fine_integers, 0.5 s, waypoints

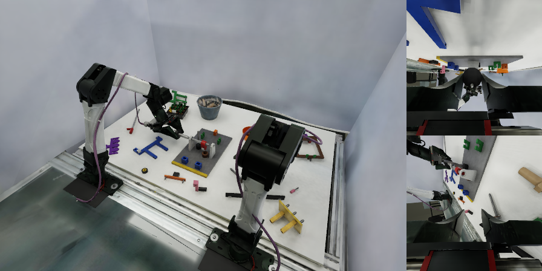R 283 -194 103, 24 84 -49, 30 -54 -78, 44. L 334 136 69, -2 -51 -86, 100 -2 -1, 46. Camera -290 -340 692, 68 37 -63, 47 -88 -1
28305,-19413,10349,-21053,-1787,-4450,4400,33418,13569,6886,19413,19080,-5400,4581

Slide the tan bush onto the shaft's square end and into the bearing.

28155,-19373,10108,-21107,-1728,-4370,4472,33460,12237,6818,19187,19086,-5317,87
